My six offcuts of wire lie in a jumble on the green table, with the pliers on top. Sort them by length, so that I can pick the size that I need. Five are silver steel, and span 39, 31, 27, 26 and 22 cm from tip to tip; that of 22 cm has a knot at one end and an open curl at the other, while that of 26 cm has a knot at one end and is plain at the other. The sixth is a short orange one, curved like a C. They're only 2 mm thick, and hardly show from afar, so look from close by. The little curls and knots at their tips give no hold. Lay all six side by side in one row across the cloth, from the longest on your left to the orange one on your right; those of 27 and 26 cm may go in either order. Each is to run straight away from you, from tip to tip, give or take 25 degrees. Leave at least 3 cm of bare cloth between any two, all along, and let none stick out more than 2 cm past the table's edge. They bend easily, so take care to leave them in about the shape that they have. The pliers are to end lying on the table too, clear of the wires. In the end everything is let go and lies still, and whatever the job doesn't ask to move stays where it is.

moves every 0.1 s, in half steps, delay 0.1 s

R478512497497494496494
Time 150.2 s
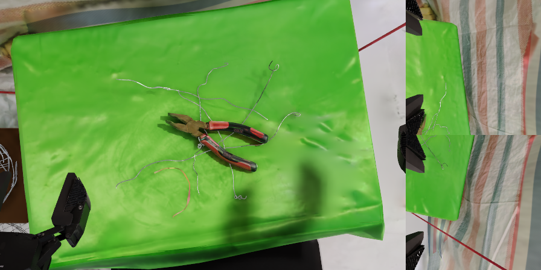C587 R576641267469556576592499538082e592630146 L439644246502558581600499498082e432631125

R456524494491488493494
R439532492487484490494
R436532494489484489500
R432532493489482489500
R432532493487482490500
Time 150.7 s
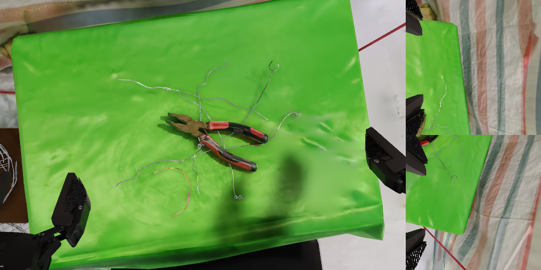C587 R565648266466565568588496548076e597629152 L439644246502558581600499498082e432631125

R434532493487482490500
R436534494489482489500
R436534494489482489500
R434534493487482488500
R436534494487482488500
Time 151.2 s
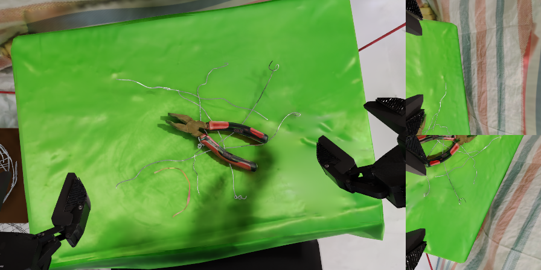C587 R549657264463575555578493562076e602628167 L439644246502558581600499498082e432631125

R439534492485484488500
R444532497486488486500e549444623
R443532501484486482500e529446633
R436536498484484482500e505452636
R434538499484482480500e483460629
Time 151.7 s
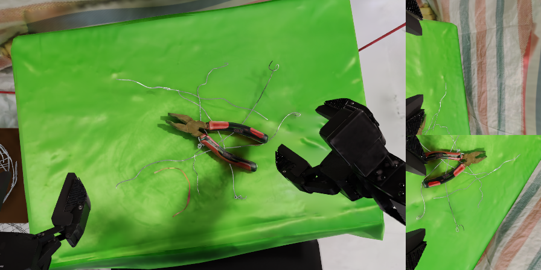C587 R534665261463583542569494572076e606622185 L439644246502558581600499498082e432631125

R437538500486482482500e466470608
R441536500488482486500
R440536496487482488500
R440534494487484488500
R442534495487484488500
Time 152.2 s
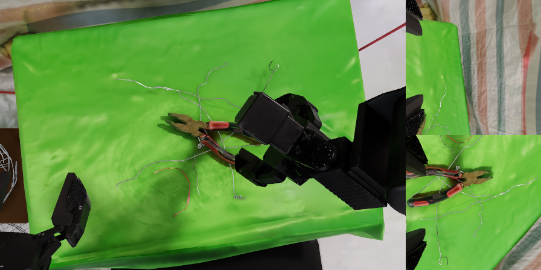C587 R518674260468591526556495583076e598616209 L439644246502558581600499498082e432631125

R442534495487484488500
R466522498493490491500
R474520499493490491500
R474524497491488491500e470464545
R468522496493488491500e468462546
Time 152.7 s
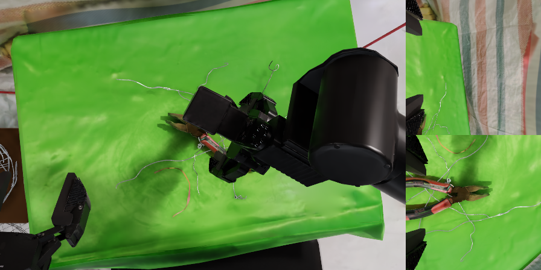C587 R506681259474595515546499589076e586612221 L439644246502558581600499498082e432631125

R484518502497492492500
R488516498
R492518501
R492518499e502480514
R492514497e506472519
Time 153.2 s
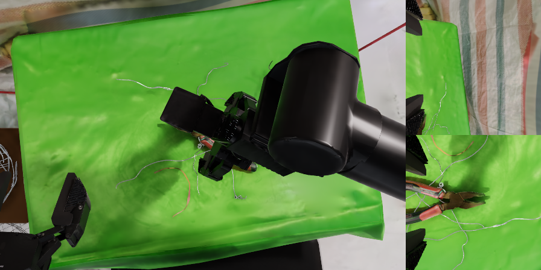C587 R502685258476597511541500591076e581607226 L439644246502558581600499498082e432631125

R503512506
R502512502
R498512500
R494512497e501484510
R496508498e502478514
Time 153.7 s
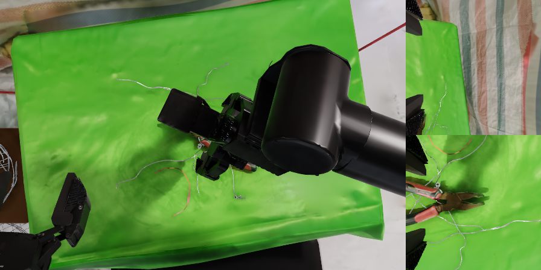C587 R501688258476597511541500591076e582604229 L439644246502558581600499498082e432631125

R505504505
R505502505
hold
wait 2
R502504502
R502508502
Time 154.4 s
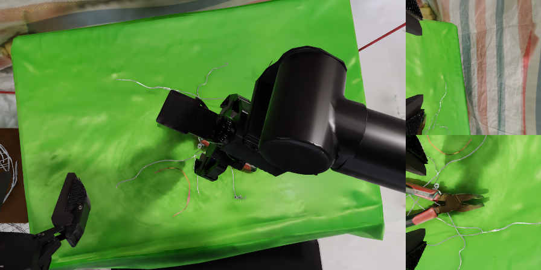C587 R501689258477597511541500591076e582602230 L439644246502558581600499498082e432631125

R504512502
R504510501
R504510499e503488506
R502512498e503488506
R504512502
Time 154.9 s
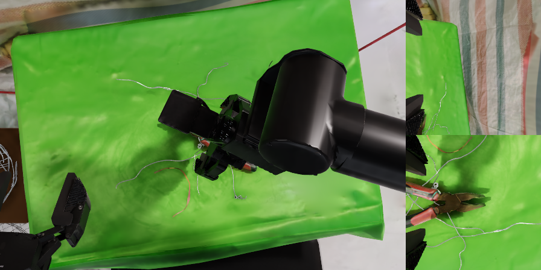C587 R501691259476597511541500591076e582601230 L439644246502558581600499498082e432631125

R502514500
R500512500
R498512498
R499514496
R499514494
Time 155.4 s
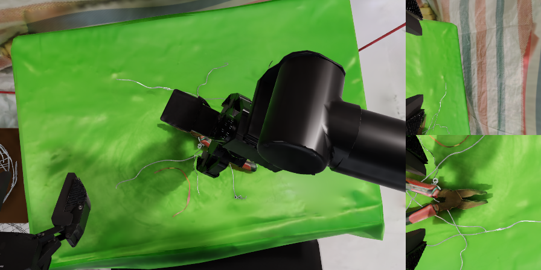C587 R502694260477597512542499591076e582601231 L439644246502558581600499498082e432631125

R499510494
R499504496
R498502498
hold
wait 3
R498500498500500500460
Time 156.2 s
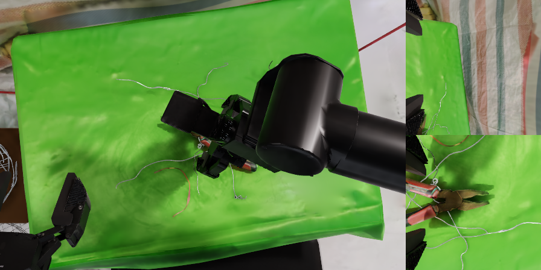C587 R502695259477597511541499591076e582601230 L439644246502558581600499498082e432631125

R498500498500500500460
R500500498500500500460
R500500500498500500460
R500500500500500500460
R500500500500500500460
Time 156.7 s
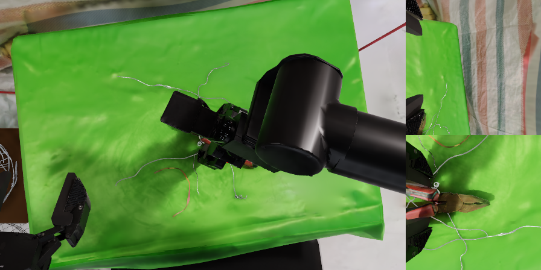C587 R502695259477597511541500591045e582601230 L439644246502558581600499498082e432631125

R500500500500500500460
R500470500
R500440500
R497420510
R494416513
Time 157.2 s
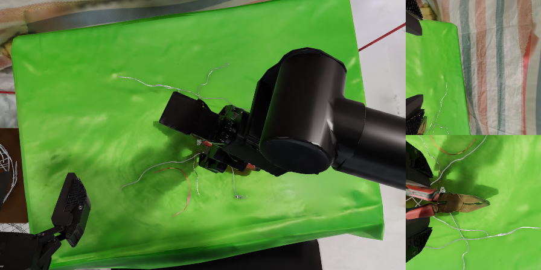C587 R502689258478597510541501591045e582600231 L439644246502558581600499498082e432631125

R497450510
R495480509
R499496504
R500496502
R499496504
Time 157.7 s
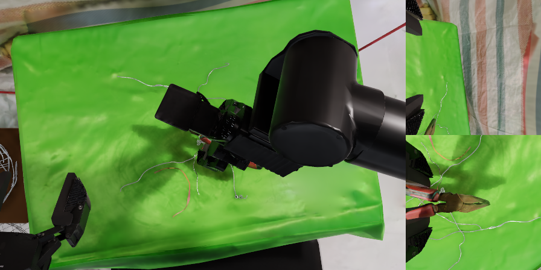C587 R502681259477597511541500591045e583597232 L439644246502558581600499498082e432631125

R500496502
R500496502
hold
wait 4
R513500490500494500490 L522510503496510503460
R527500479500488500490 L546522504493522505460
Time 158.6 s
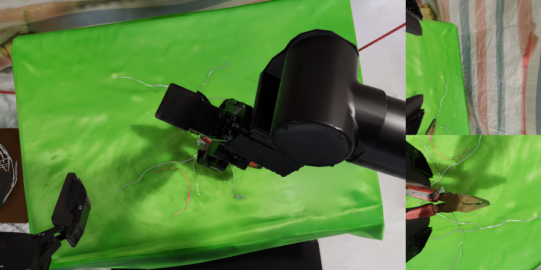C587 R502680259477597511541500591045e584596232 L440644246502559581600500497081e430631126

R538502473500484500490 L560526508493528507460e434486530
R539502467500482500490e545472496 L561528508491530509460e428484541
R539502467500484500490e543468495 L563528508491530509472
R538502469500482500490 L561528508491530509482
R541502467500482500490 L564528506491530509492
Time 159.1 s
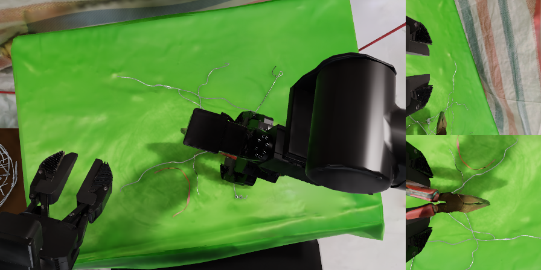C587 R511680252475597507528500596045e594591230 L455651248517566573596505473025e418629135

R539500465500482500490 L563526510491530509500e448482574
R537502464500482500490 L563526508491532509500e448476578
R537502464500484500490 L559528510491532509500
R539502465498484500490 L563528508491530509500
R539500465498482500490 L561528508491530509500
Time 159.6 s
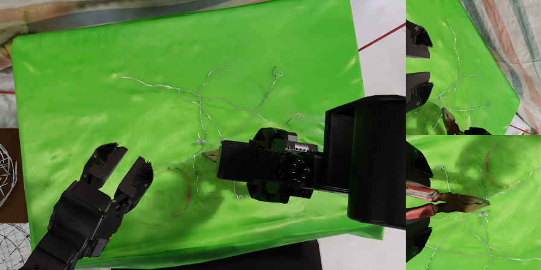C587 R522680244474597504513500599045e605586226 L471659249530574561585508448021e409626153

R539500465500482500490 L563526508491530507500e477470588
R539502463500482500490 L559528510493530509500e478464590
R539502463498484500490 L557528511493530511500
R539502463498484500490 L561528508493530509500
R539502465500482500490 L563526510493530509500
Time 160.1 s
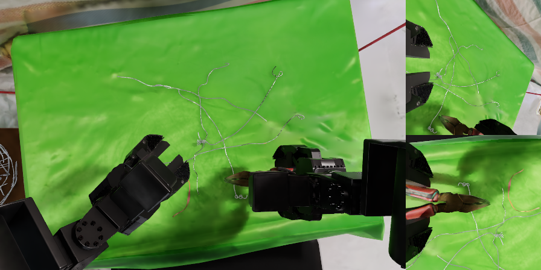C587 R532680237474597500498499600045e615581220 L486667250539581545568508427021e407620174

R541502463498482500490 L561526508491530509500e512460590
R541502461498484500490 L561524510491530509500e516454593
R541504463498484500490 L557526511493530509500
R537510460498480500490 L561526512493530509500
R537516462498480500490 L560528508493530511500
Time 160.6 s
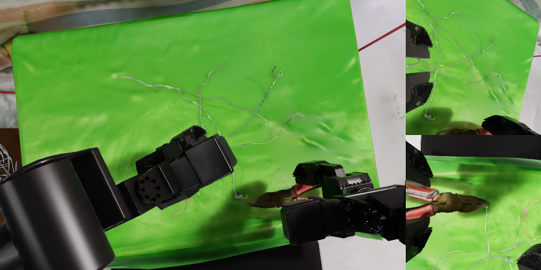C587 R542681230474597497483499598045e623576212 L502674252543586526545505411021e413612194

R533528466498486500490 L559528510493532511500
R528536471498492498490 L555532509493532509500
R517526480 L529520510497518508500
R510528487 L517524506497510506500e525480527
R507532495 L520530505498510504500e525486521
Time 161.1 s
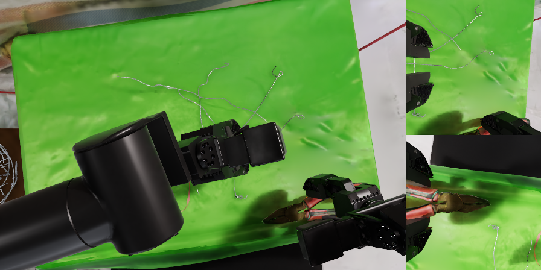C587 R548686224475597494474499596045e627576207 L514681253541590511524501403021e424605209

R507534491e499518496 L520530503498510504500
R505524493e501514496 L512518502498506502500
R501518494 L506514503
R500516498 L504518502
R500516498 L502518498
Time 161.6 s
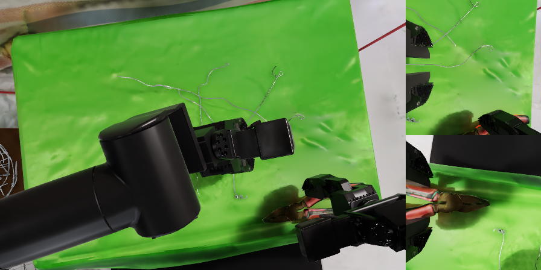C587 R549692224476597494474499597045e626578207 L518687254540591508519500402021e428603212

R501514496 L503518494
R501512496 L502516496
R501512494 L502514496
R501512496 L502514496
R501512496 L504514497
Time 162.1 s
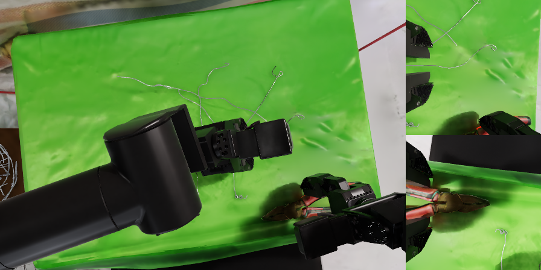C587 R549694224476597494474499597045e626579207 L518690254540591508519500402021e429604211

R501510496 L502510496
R501506494 L502504496
R501504494
R501504496
R501504496
R501504496
hold
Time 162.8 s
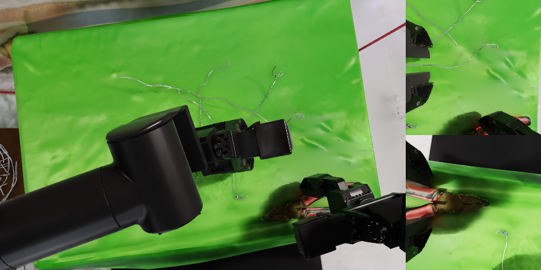C587 R549695224476597494474499596045e625580208 L518691254540591507519500402021e429605211

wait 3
L500506500
L502510500
L500514500
L500514500
L500512500
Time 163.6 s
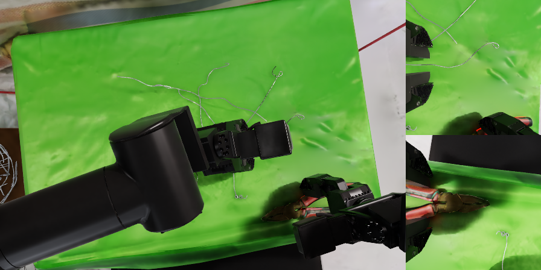C587 R549696224476597494474499596045e625580208 L518693254540591507519500402021e430605211

L500508498
L500508498
L500508500
L500508500
L500508500
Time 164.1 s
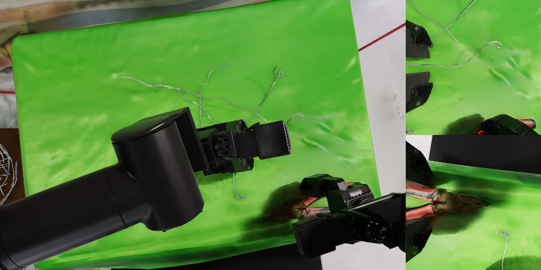C587 R549696224476597494474499596045e625580208 L519695254540591507519500402021e430606210

L500500500
L500500500
L500498500
L498496502
L496498501
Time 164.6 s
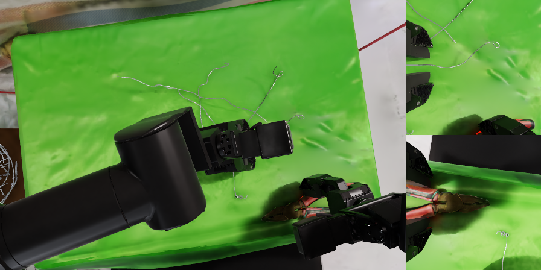C587 R549696224476597494474499596045e625580208 L519695254541591507519500402021e431606211

L496498501
R500500500500500500515 L498498502500500500479
R500500500500500500515 L498498502500500500479
R500500500500500500513 L496498501500500500486
R500498502500500500507 L496500499
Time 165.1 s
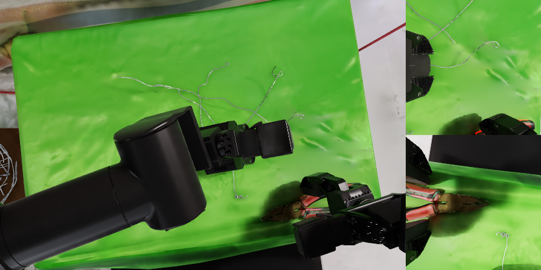C587 R549696223476597494473500596055e625580208 L519695254541591507519500402000e431606211

hold
hold
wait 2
R500470502 L500478502
R500444502 L500456500
R505422511502506502500 L503426506
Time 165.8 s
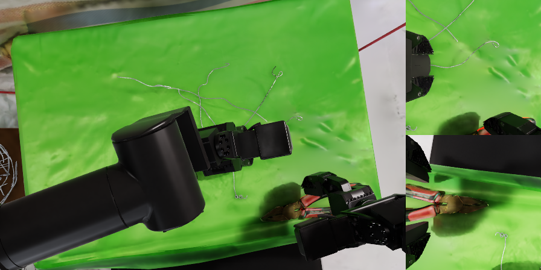C587 R549692223476597493473500596059e626578206 L518693253540591506518499402000e430605211

R510412513502514502500 L503412508
R517414522502526500500 L505418511
R519418525502532500500 L505432509
R515444524504522501500 L503464506
R508468519504512501500 L501486506
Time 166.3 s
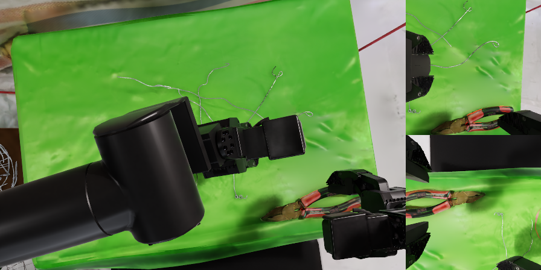C587 R553673226475597497492501600059e632571198 L519676253540591507518499402000e428600214

R505482509502508500500
R505486509502506500500
R505488505 L502498502
R505488505502504498500 L502498502
R505488505502506498500
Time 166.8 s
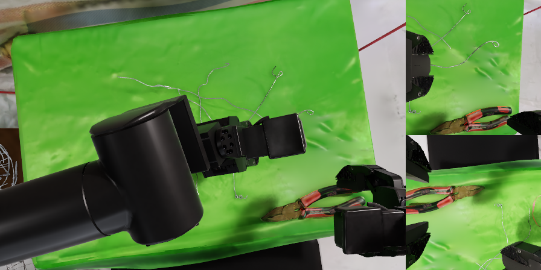C587 R555668228474597499498500600059e633569196 L519676254540591507518499402000e428599214

R503490506500506500500
R503494504 Le497488506
R503498504 Le497488506
R504500502
R504500502
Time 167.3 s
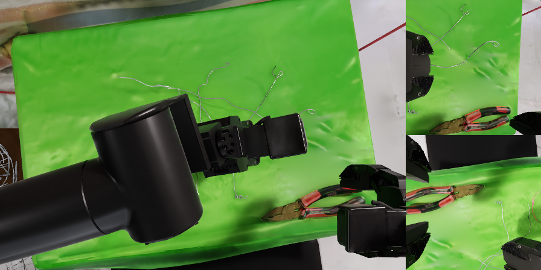C587 R555667228474597500501500600059e633568195 L519675254541591507518500402000e427598215

hold
hold
hold
hold
hold
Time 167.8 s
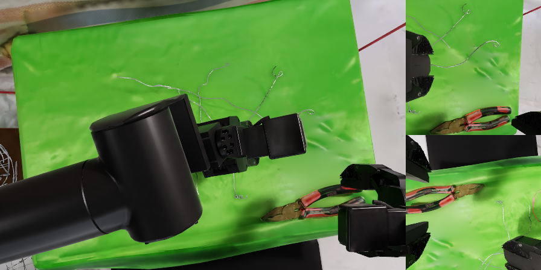C587 R555667228474597500501500600059e633568195 L519675254541591507518499402000e427598214

hold
hold
R493502511502514500461 L481500504500492500500
R485504520502528500461 L462500509500482500500
R482504532502532500468 L452500510500478500500
R483506534502534500486 L453500508498476498500
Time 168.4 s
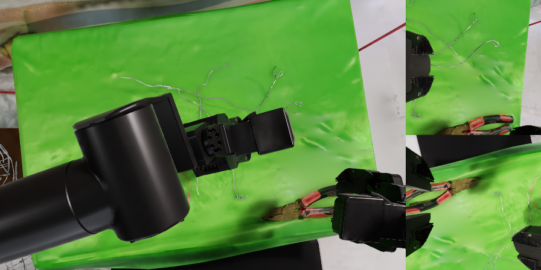C587 R553667231474597504515500599029e632569199 L513675256539591511527501404000e424599212

R483506534502536500495 L451500508498476498500
R482508532502536500500 L449502507498476498500
R481508534502538500500 L451502508498476498500e467504478
R482508532500538500500 L449502507498476500500e468500480
R482508532502536500500 L446500511500476500500
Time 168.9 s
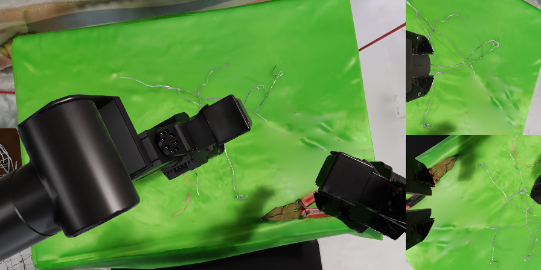C587 R549669238478596514547499588020e628571206 L500675259537591519547500412000e416603206

R480508530502536502500 L448500511500476500500
R481508526500538502500 L447502507498476500500
R482510528500538500500e486528512 L448500509498476498500e471496478
R483512526500536500500e486530512 L446502509498476498500e466490480
R479510525500536502500 L444502511498478500500
